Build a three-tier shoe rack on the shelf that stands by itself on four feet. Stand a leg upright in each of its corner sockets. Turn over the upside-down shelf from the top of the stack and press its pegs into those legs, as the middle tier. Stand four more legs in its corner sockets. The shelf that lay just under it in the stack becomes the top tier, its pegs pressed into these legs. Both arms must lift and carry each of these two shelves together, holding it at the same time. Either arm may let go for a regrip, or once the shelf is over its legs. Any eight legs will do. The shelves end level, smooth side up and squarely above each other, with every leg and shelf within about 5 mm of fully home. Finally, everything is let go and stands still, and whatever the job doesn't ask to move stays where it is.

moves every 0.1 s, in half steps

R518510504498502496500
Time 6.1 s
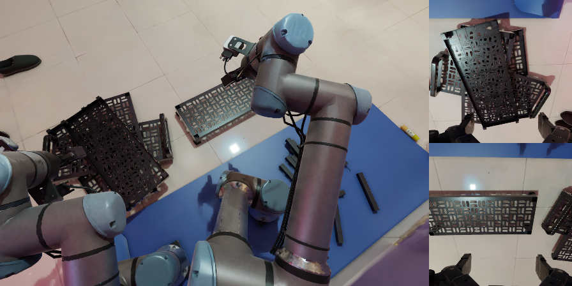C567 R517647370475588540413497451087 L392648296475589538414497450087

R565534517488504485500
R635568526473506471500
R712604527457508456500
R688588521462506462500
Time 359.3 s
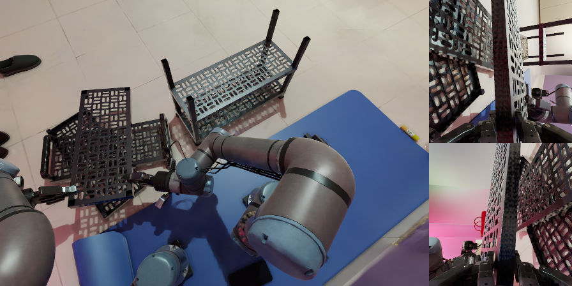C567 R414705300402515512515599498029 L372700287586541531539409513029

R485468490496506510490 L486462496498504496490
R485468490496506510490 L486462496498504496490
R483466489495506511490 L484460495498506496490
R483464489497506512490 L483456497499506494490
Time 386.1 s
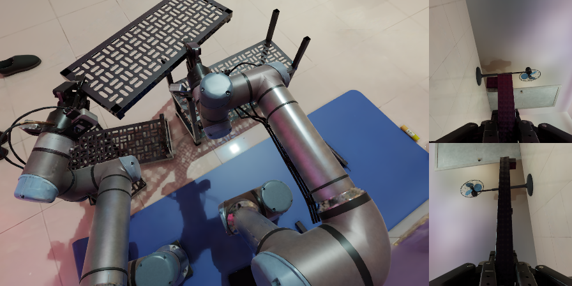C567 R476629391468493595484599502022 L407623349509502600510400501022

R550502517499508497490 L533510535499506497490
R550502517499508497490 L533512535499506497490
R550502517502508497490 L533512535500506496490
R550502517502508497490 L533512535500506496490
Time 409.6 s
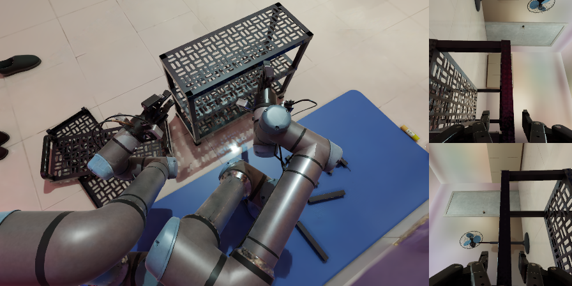C567 R543653389506494600496600507045 L462654357560498580499400499048

L505500489
L504500490500502500500
L504500490
L504500490
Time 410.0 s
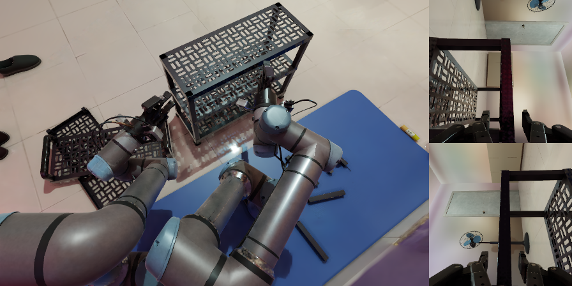C567 R543653389506494600496600507045 L462654356561498579499400499048

L503500492500504500500
L503500492
L503500492
L503500492
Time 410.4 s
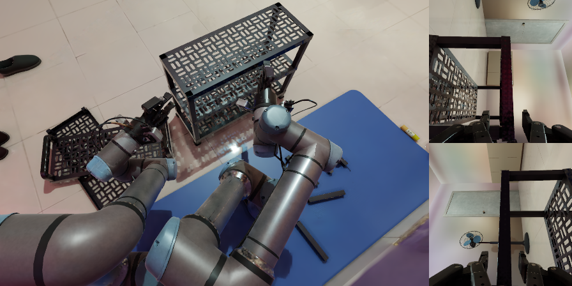C567 R543653389506494600496600507045 L463654355562498579499400499048

L504500493
L503500492
L504500493
L503500495
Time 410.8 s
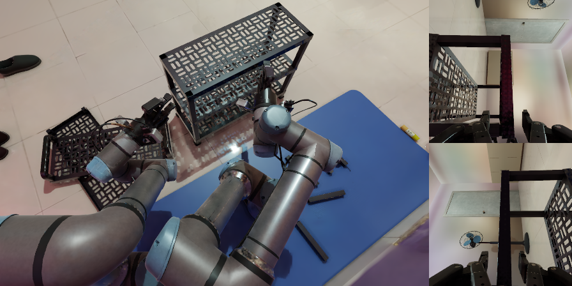C567 R543653389506494600496600507045 L463654354562498578499400499048

L502500497
hold
hold
hold
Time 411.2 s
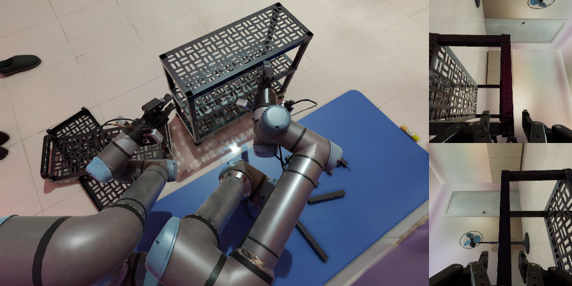C567 R543653389506494600496600507045 L463654353562498578499400499048

hold
hold
hold
hold
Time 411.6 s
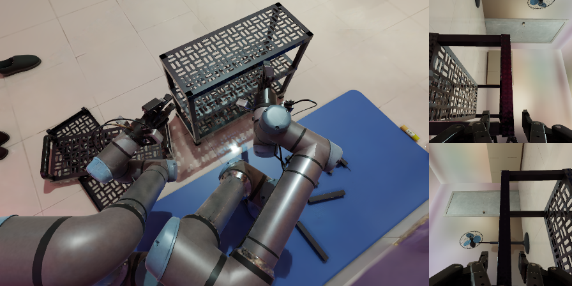C567 R543653389506494600496600507045 L463654353562498578499400499048

hold
hold
hold
hold
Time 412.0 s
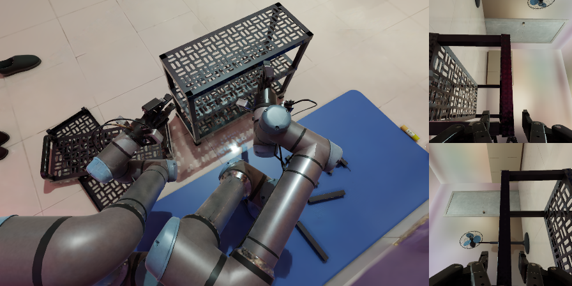C567 R543653389506494600496600507045 L463654353562498578499400499048

done
